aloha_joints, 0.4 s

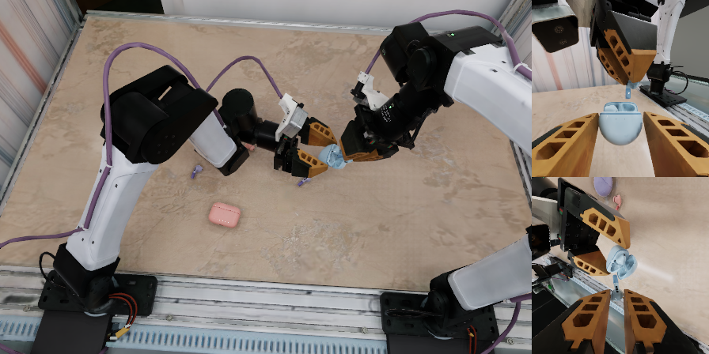R joints 21 89 74 -71 -27 10, 237 -131 162, -10 44 -89, 18 -87 -45, 15. L joints -37 134 59 86 72 -14, 263 -94 119, -32 -95 5, -95 33 3, 49. Camera -125 8 716, 48 1 -87, 6 -100 2
[-0.644, 2.343, 1.038, 1.496, 1.251, -0.239, 0.53, 0.371, 1.551, 1.287, -1.231, -0.472, 0.175, 0.16]

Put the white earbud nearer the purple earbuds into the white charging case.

[-0.644, 2.343, 1.038, 1.496, 1.251, -0.239, 0.49, 0.379, 1.570, 1.301, -1.243, -0.462, 0.194, 0.11]
